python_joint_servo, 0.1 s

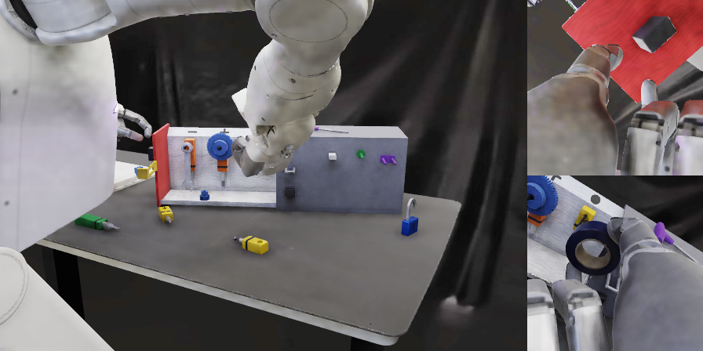R joints 129 -83 -67 118 55 -13 -7, 413 -227 179, 72 69 9, 11 -23 97, 44, tips -47 -73 199, -45 -126 198, -23 -77 97, -3 -80 91, 15 -86 82. L joints 68 -63 -14 114 -61 -37 -11, 426 92 150, 23 -80 -55, 94 33 -9, 37, tips -44 76 198, -43 120 198, -20 77 100, 0 78 93, 19 82 85. Camera -416 -695 397, 84 46 -29, 48 -87 0
right.servo_j([2.259, -1.450, -1.168, 2.051, 0.967, -0.235, -0.130])
right.gripper.move(0.044)
right.move_thumb(-0.047, -0.073, 0.199)
right.move_index(-0.045, -0.126, 0.198)
right.move_middle(-0.023, -0.077, 0.097)
right.move_ring(-0.003, -0.080, 0.091)
right.move_little(0.015, -0.086, 0.082)
left.servo_j([1.190, -1.099, -0.238, 1.983, -1.057, -0.646, -0.185])
left.gripper.move(0.037)
left.move_thumb(-0.044, 0.076, 0.198)
left.move_index(-0.043, 0.120, 0.198)
left.move_middle(-0.020, 0.077, 0.100)
left.move_ring(0.000, 0.078, 0.093)
left.move_little(0.019, 0.082, 0.085)

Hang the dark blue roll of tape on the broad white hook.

right.servo_j([2.285, -1.488, -1.175, 2.060, 0.948, -0.251, -0.150])
right.gripper.move(0.000)
left.gripper.move(0.040)
left.move_thumb(-0.044, 0.077, 0.198)
left.move_index(-0.042, 0.119, 0.198)
